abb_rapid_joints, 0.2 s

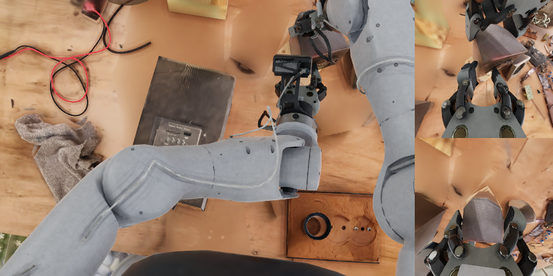R joints -7 -83 17 -28 -22 -8 66, 633 -131 171, 25 17 -95, 49 -87 -3, 96. L joints 17 -110 31 -46 -67 41 49, 548 -128 146, 91 -6 -40, 4 -97 23, 29. Camera 207 21 1054, 17 3 -98, 16 -99 0
T_ROB_R: MoveAbsJ [-7.5,-82.7,17.0,-27.9,-21.5,-8.4,65.7], vmax, fine, tool0;
T_ROB_R: g_MoveTo 95.7;
T_ROB_L: MoveAbsJ [16.6,-109.9,30.9,-45.9,-66.6,41.4,49.2], vmax, fine, tool0;
T_ROB_L: g_MoveTo 28.8;

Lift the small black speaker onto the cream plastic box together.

T_ROB_R: MoveAbsJ [-7.5,-82.8,17.0,-27.8,-21.5,-8.5,65.7], vmax, fine, tool0;
T_ROB_R: g_MoveTo 61.6;
T_ROB_L: MoveAbsJ [16.6,-109.9,30.9,-45.8,-66.6,41.3,49.2], vmax, fine, tool0;
T_ROB_L: g_MoveTo 29.3;
